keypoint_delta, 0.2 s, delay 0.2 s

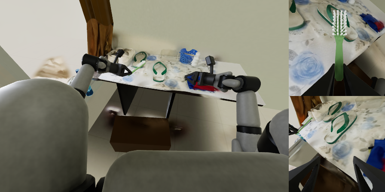R 256 373 506, -59 38 71, 81 37 46, 65. L -92 393 580, 75 53 39, 61 -32 -73, 16. Base. Camera 482, 0 72 69, 100 0 0

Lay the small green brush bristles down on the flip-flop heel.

R489510510482452488467488495 L525507492511456517533453493 B500500500
